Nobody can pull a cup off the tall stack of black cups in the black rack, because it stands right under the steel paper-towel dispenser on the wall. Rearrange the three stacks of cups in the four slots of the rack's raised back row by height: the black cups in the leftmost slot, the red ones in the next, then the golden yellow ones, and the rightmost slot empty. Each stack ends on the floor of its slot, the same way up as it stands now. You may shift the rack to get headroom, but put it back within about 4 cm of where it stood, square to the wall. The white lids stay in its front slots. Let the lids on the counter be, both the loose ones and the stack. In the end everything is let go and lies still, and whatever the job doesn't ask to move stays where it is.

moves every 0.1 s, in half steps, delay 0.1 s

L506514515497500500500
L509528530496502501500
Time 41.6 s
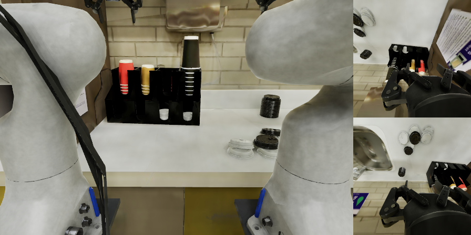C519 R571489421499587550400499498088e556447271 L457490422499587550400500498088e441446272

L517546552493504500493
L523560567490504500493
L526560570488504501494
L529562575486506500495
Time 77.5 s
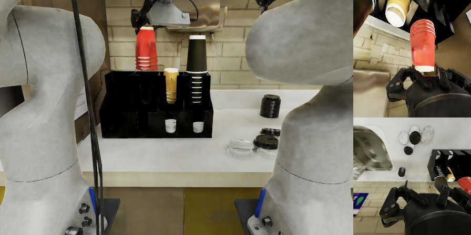C519 R571489421499587550400499498088e556447271 L467494472459559569414500449059e482432316

L498528501
L498530501
L500538503
L498544504
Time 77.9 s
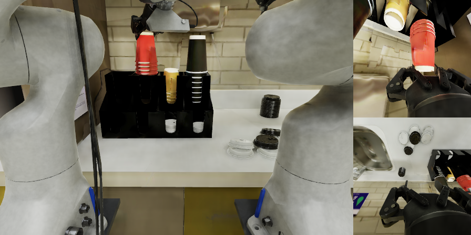C519 R571489421499587550400499498088e556447271 L467499473459559569414500449059e484433317

L499556506
L499562508
L500564510
L500562510
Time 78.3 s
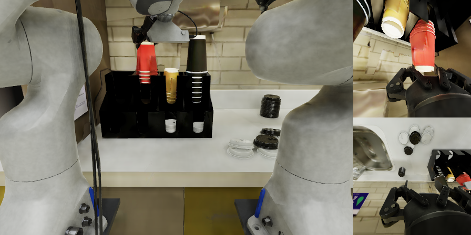C519 R571489421499587550400499498088e556447271 L467509473459560569414500449059e488435321

L500558510
L500556507
L502554506
L502552506
